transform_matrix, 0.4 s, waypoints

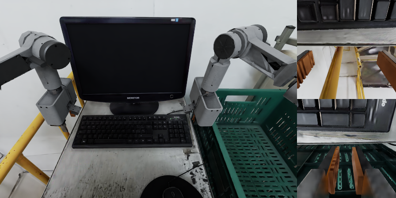R 641 -172 71, 11 0 -99, 99 3 11, 13. L 636 302 67, 1 10 -99, -100 -1 -1, 64. Base. Camera 296 0 482, 75 1 -66, 0 -100 -1
right matrix: -0.025 0.994 0.108 0.641 1.000 0.025 -0.001 -0.172 -0.004 0.108 -0.994 0.071; gripper: 0.013
left matrix: 0.015 -1.000 0.007 0.636 -0.994 -0.014 0.105 0.302 -0.105 -0.008 -0.994 0.067; gripper: 0.064
base: 0.000 0.000 0.000

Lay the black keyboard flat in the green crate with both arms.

right matrix: -0.025 0.994 0.107 0.641 1.000 0.025 -0.001 -0.172 -0.004 0.107 -0.994 0.067; gripper: 0.012
left matrix: 0.015 -1.000 0.007 0.636 -0.994 -0.014 0.105 0.303 -0.105 -0.008 -0.994 0.063; gripper: 0.062
base: 0.000 0.000 -0.001
